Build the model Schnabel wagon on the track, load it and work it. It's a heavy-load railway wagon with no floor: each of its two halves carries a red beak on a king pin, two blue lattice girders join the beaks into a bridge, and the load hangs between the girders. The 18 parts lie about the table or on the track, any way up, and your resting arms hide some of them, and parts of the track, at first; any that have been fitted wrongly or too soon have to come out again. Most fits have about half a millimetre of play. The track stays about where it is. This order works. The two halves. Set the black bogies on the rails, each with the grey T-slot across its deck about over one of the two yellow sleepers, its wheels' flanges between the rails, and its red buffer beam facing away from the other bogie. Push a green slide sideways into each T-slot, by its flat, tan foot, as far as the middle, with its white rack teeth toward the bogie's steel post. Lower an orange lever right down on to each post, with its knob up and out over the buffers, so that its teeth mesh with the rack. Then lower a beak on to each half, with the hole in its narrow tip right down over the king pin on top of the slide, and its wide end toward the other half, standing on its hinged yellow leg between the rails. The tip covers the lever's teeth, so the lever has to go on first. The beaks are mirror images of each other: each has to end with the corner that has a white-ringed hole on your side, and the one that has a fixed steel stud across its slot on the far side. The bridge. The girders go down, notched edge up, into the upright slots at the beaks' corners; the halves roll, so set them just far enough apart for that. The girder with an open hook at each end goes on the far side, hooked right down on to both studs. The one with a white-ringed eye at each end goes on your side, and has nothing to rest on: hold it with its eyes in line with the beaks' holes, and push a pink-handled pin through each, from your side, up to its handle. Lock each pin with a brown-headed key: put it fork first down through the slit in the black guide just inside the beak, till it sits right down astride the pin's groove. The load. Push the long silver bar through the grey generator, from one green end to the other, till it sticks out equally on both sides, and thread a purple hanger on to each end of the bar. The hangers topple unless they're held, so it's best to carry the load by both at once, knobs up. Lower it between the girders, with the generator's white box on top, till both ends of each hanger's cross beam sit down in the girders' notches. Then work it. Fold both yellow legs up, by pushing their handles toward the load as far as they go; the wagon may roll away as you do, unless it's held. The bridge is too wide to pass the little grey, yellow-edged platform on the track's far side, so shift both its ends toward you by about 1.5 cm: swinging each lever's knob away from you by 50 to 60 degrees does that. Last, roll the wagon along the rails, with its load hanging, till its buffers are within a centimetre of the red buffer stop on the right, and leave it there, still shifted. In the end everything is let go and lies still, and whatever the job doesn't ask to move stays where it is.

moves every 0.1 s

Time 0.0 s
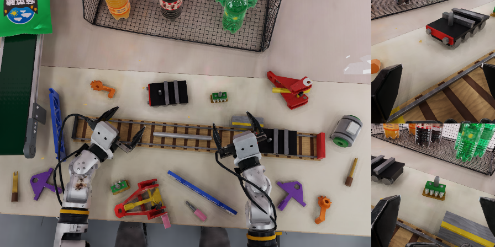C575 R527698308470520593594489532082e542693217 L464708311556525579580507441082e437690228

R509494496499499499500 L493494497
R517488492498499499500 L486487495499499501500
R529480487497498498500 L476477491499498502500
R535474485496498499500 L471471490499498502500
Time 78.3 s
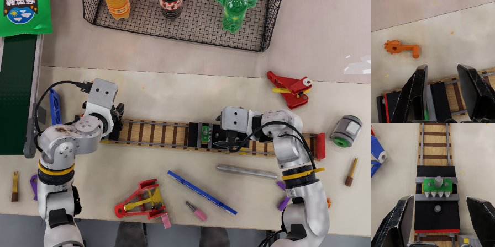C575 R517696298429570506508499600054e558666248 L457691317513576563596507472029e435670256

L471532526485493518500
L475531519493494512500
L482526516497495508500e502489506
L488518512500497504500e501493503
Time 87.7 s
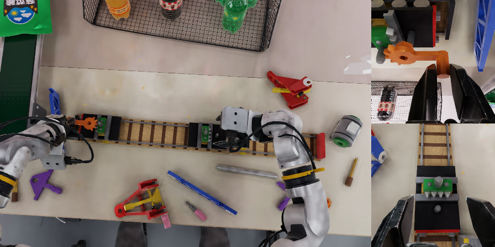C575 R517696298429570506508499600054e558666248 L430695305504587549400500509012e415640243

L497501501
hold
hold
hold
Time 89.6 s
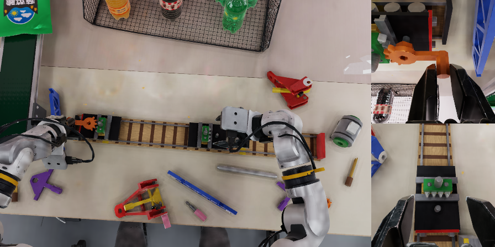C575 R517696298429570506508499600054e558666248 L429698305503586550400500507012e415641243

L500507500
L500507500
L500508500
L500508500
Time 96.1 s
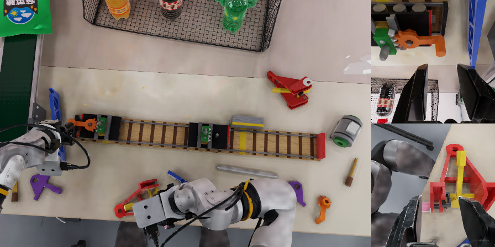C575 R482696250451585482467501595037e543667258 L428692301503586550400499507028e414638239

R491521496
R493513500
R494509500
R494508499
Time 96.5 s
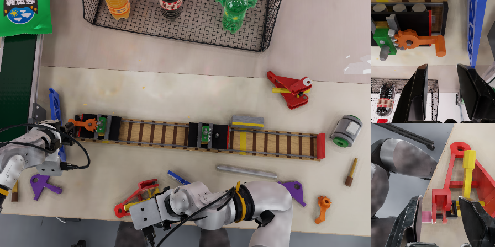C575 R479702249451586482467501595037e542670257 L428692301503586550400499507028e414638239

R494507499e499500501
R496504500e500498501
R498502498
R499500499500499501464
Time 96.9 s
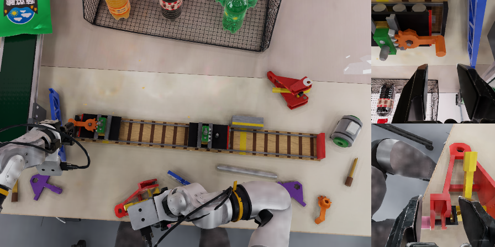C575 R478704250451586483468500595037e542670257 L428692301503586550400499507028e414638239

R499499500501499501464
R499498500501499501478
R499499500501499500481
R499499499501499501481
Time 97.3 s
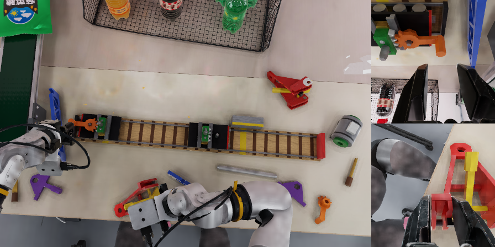C575 R478704250451585483468500595020e542670257 L428692301503586550400499507028e414638239

R499499500501500501481
R499486499
R500474499
R500477499
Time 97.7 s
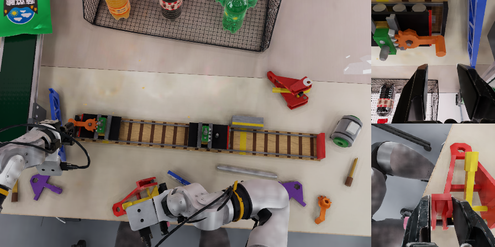C575 R478699250450585485468498595020e541669258 L428692301503586550400499507028e414638239

R501489500
R501498500
hold
hold
R497494509499502503490 L499499500499496497500
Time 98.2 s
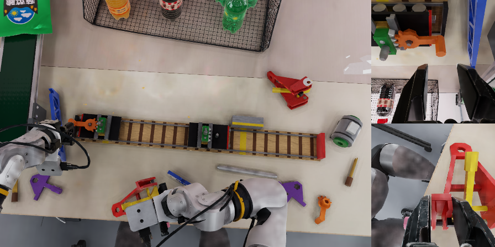C575 R478697250450585484468499595020e540668258 L428692301503586550400500507028e414638239

R494489517499504505490 L498499500498492494500
R490482530498507509490 L497498500497486488500
R487478537498509512490 L497496501497482485500
R484474547498512516490 L497494500496479481500
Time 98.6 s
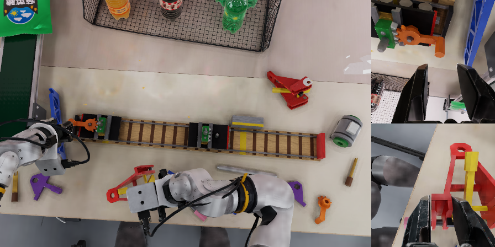C575 R475692259441579486476499597020e542667258 L428692301506588547401512491028e414638239

R482471555499514518490 L498493499495477478500
R481477562498516519490 L498491498494477475500
R482485564498517520490 L499489497494478473500
R483498559499515518490 L498488496495481474500
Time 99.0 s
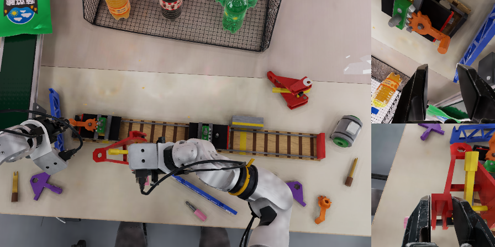C575 R470686276425566494492499600020e542667258 L427689301517588544412533467028e414638238

R487508552499514515490 L498488496496483476500
R491514541500510512490 L497489496498487480500
R493516533500508510490 L497489497499489483500
R496513523502505507490 L496491497500492487500
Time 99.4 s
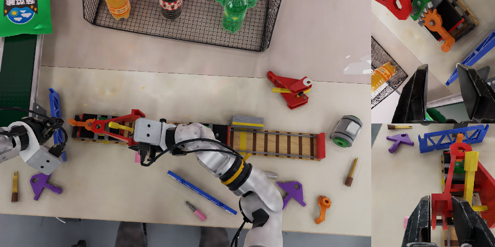C575 R466692291415553504507502600020e538672256 L427686299531584545430552451028e413637236

R497510516502504504490 L497492499500494489500
R498504508502501502490 L498496499500496494500
R498501504 L499497500500498497500
hold
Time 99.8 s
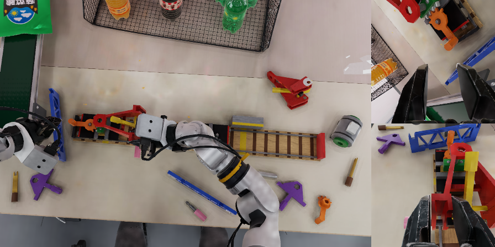C575 R466694294414551507509502600020e537674256 L426684299535582546435556449028e413637236

R498497500
R498497500
R498497500
R498497500
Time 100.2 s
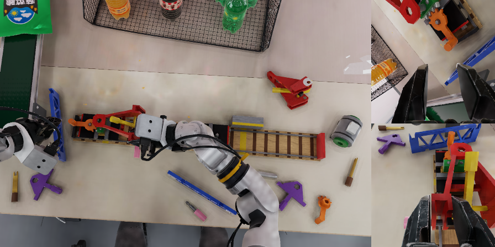C575 R466694294414551507509501600020e537674256 L426684299535582546436557449028e413637236

R499498500
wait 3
R499500498
R498502497499501500490
R498502497
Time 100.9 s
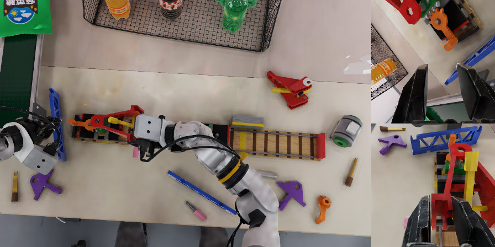C575 R465693294414550506508500600020e537673256 L426684299535582546436557448028e413637236

R500503498
R501503499
R501503499
R501503499
R501503499
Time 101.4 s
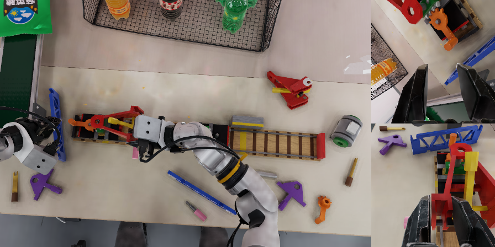C575 R465694294414551507508501600020e537674256 L426684299535582546436557448028e413637236

R501502499
hold
R500502500
R500504500
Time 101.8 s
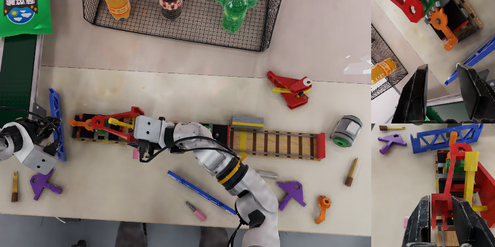C575 R465694293414551507509502600020e537674256 L426684299535582546436557448028e413637236

R500505500
R501505500
R501505501
R500506501
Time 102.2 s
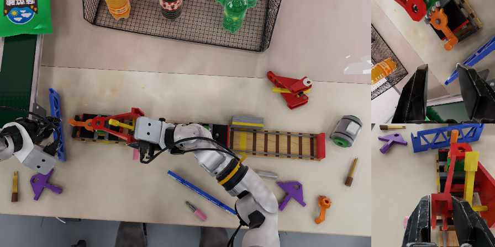C575 R465696293414551507509502600020e537675255 L426684299535582546436557448028e413637236

R500508501
R500509500
R500507500
R500507500
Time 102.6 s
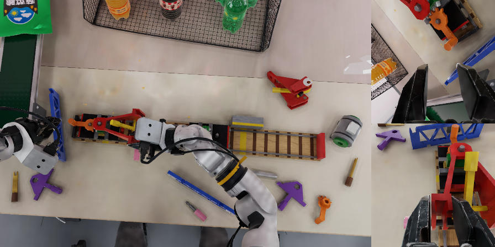C575 R465698293414551507509502600020e536675255 L426684299535582546436557448028e413637236

R500508500
R500507500
R500505500
R500502500
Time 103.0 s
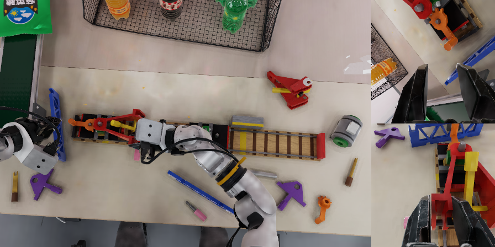C575 R465699293414550507509502600020e536676254 L426684299535582546436557448028e413637236

R500502500
R500502500
R500502500
hold
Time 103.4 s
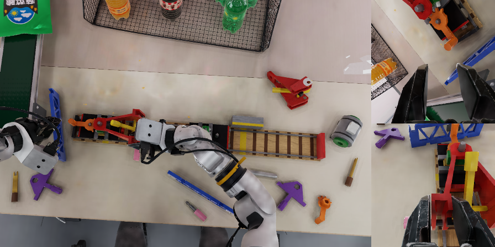C575 R465699293414550507509501600020e536676254 L426684299535582546436557448028e413637236

hold
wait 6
R501501500500500500514
R501501500500500500512
R501501500500500500510
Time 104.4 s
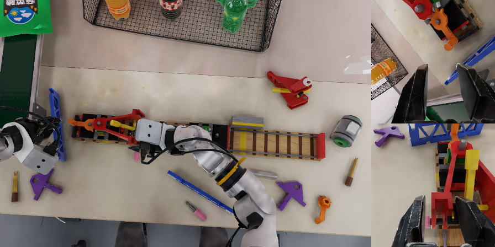C575 R465700293414551507509501600030e536676254 L426684299535582546436557448028e413637236

hold
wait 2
R508494500
R516489499
R520483498
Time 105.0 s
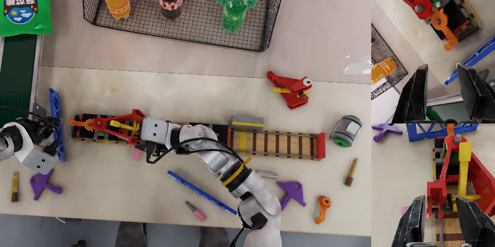C575 R469699294415552508510500599031e539675254 L426684299535582546436557448028e413637236

R516478495
R508484496
R502490497
R498495498
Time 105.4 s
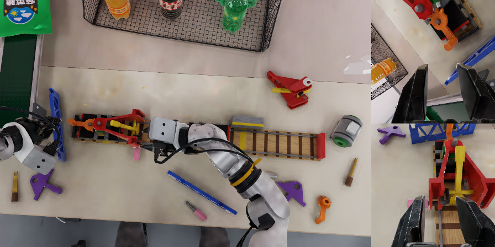C575 R473695293415552508510500600031e542674254 L426684299535582546436557448028e413637236

R498496498
R499496498
R499496498
R499498499
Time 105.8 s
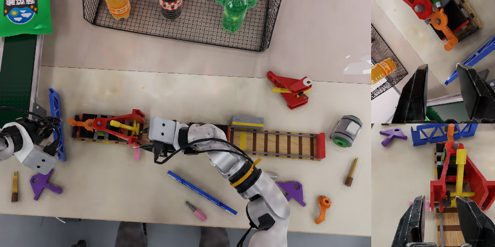C575 R472694293414551507509501600031e542674254 L426684299535582546436557448028e413637236

hold
hold
hold
R508498508504503501515
R515495517509507502515
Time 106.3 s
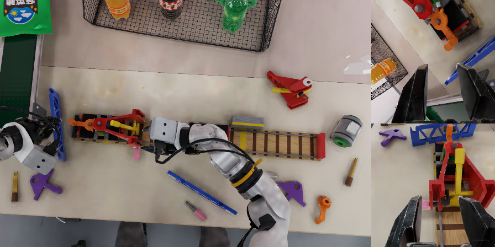C575 R473694293414550508510501600037e543674253 L426684299535582546436557448028e413637236

R527492526516511502509
R533488530520513501500
R545485532525515499500
R552483532528516497500
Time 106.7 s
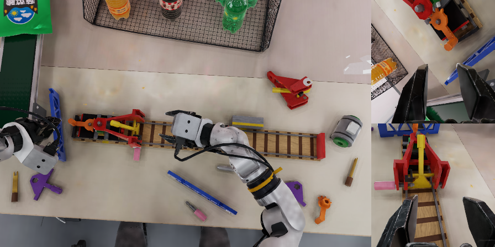C575 R485692302417546530525483595046e550675248 L426684299535582546436557448028e413637236

R560482526530515492500
R561481521530514489500
R564481512530512484500
R564482505529510481500
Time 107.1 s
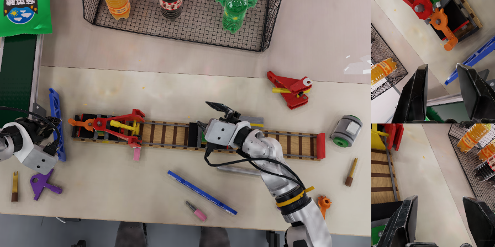C575 R512688309434542562536446576046e562671237 L426684299535582546436557448028e413637236

R563483496528507476500
R560485490526504473500
R554488483523501470500
R551490480520498468500e517469465
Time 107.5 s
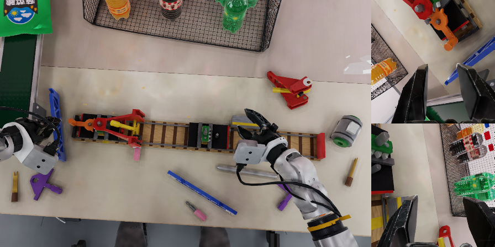C575 R534686304452544576516420557046e571662224 L426684299535582546436557448028e413637236

R544494475516495466500e513465467
R543497473513493465500
R538500470508490464500
R536501471506488464500
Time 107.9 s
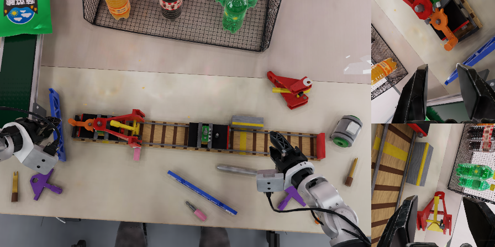C575 R550690291467556576476417551046e574648212 L426684299535582546436557448028e413637236

R533504471503486465500
R535506471501486465500
R537510468496486465500
R541516464491486465500
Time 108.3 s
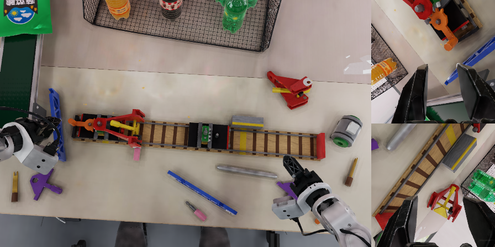C575 R561694278480570568439436547046e573644204 L426684299535582546436557448028e413637236

R543520460486486466500
R546522458484488466500
R545520460483490470500
R542517462484492473500
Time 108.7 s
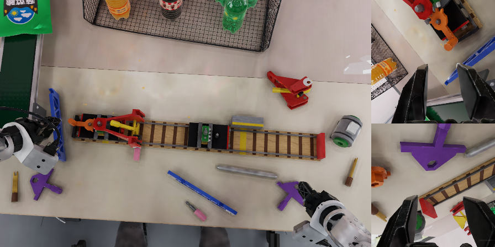C575 R572700266496584554417467544046e572643200 L426684299535582546436557448028e413637236

R536514468485494479500
R533511472487495482500
R526509477489497487500
R522506482491498490500
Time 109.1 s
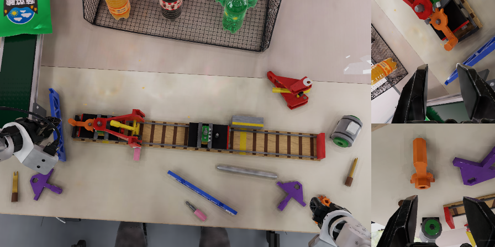C575 R581703257511591541409493540046e572641199 L426684299535582546436557448028e413637236

R515504488494500494500
R510503492496501496500
R508502494498501497500
R507502495498501498500
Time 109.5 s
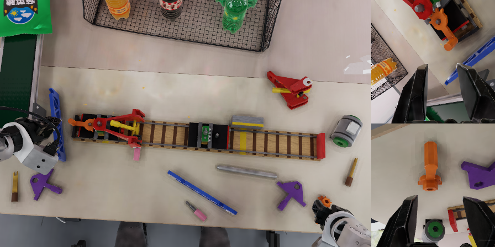C575 R582704255513591539408496539046e572641199 L426684299535582546436557448028e413637236

R507502495
R507502495498502498500
R505501496
R503501498
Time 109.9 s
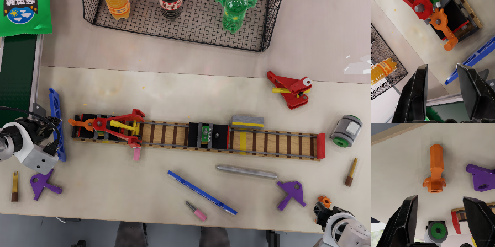C575 R583704254514592537408498540046e572640199 L426684299535582546436557448028e413637236

hold
hold
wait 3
R503513503501500499500
R505522507
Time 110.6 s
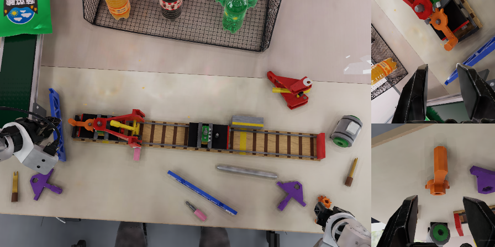C575 R584706255515592537409499540046e572641200 L426684299535582546436557448028e413637236

R506522506501500498500
R504516503
R502512501
R501510504
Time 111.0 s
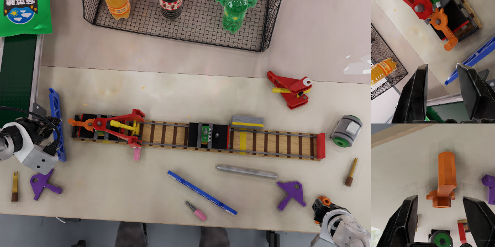C575 R586712256517591538409500540046e573641204 L426684299535582546436557448028e413637236

R501510503
R501507501
R500503500
R499501501500500501460
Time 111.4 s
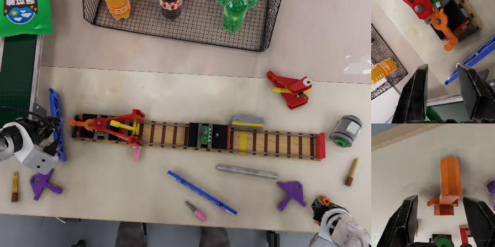C575 R586714257517591537409501541039e573642205 L426684299535582546436557448028e413637236

R499500502501499500460
R499500502501500500468
R499499502501500500472
R499500500500500501472
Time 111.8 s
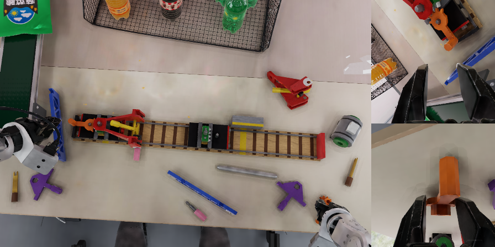C575 R587714257517591538409501541029e573642205 L426684299535582546436557448028e413637236

R498500500500500501472
R499487500
R499475501
R499478502
R498486506
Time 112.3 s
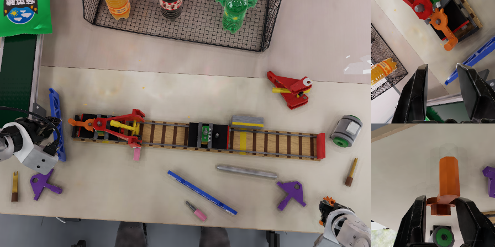C575 R587708257517591537409501541029e572640203 L426684299535582546436557448028e413637236

R498495503
R499498501
hold
hold
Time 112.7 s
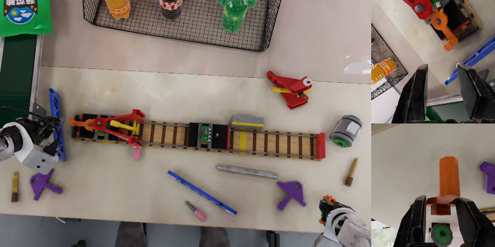C575 R586708257517591538409500540029e572640203 L426684299535582546436557448028e413637236

hold
hold
hold
R499489500501502501490
R499478500501503503490
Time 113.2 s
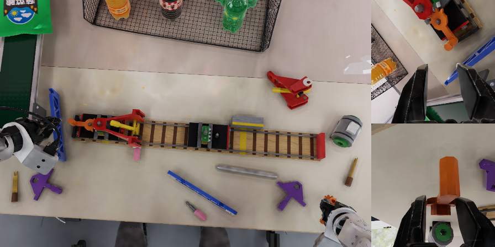C575 R586706257517591538409500542029e572640202 L426684299535582546436557448028e413637236

R495471501504510509490
R492471502507515514490
R485478506509521521490
R479485508509522526490
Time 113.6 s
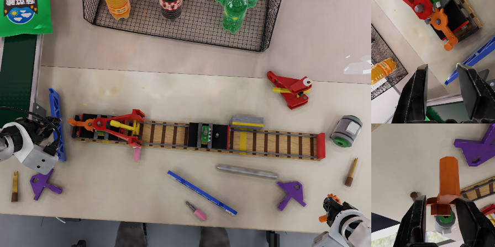C575 R583697258508590542420481557029e571641198 L426684299535582546436557448028e413637236

R471493513509522530490
R466497517509521532490
R458502521507518534490
R453502525507515536490
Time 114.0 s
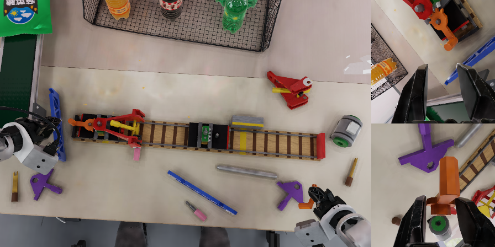C575 R571697264486584552448449568029e572642199 L426684299535582546436557448028e413637236

R445501528506511537490
R442499530506509538490
R438496530504506538490
R437495528502504538490
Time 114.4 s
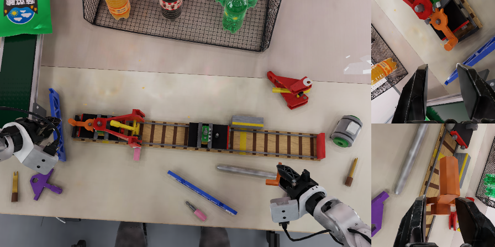C575 R550694277457566562479426564029e573644207 L426684299535582546436557448028e413637236

R437492526501501536490
R439494521499499535490
R437495515497495533490
R436493513496490530490
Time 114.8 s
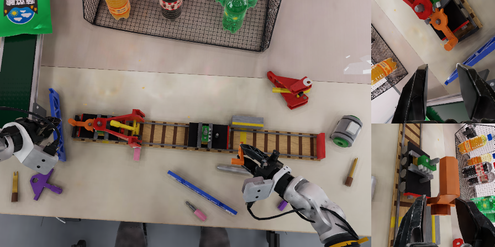C575 R527689287431538562510421560029e573658217 L426684299535582546436557448028e413637236

R436486514499488528490
R436482513500486527490
R441484507500485524490
R446485505501485521490
